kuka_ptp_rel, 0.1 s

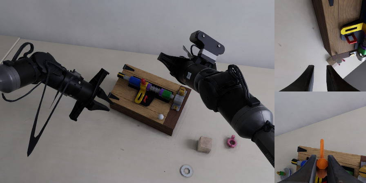R joints 27 94 -72 -6 19 45, 435 -92 265, 75 34 -57, 1 -87 -49, 14. L joints -13 98 -64 -47 52 -39, 333 95 166, 16 -62 -77, 74 -43 51, 17. Camera 9 -63 697, 59 12 -80, 20 -98 0

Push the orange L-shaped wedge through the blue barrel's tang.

R: PTP_REL {A1 -4.29, A2 -2.11, A3 4.06, A4 -2.54, A5 -7.05, A6 -4.38}
R: GRIP(0.0)
L: GRIP(16.6)
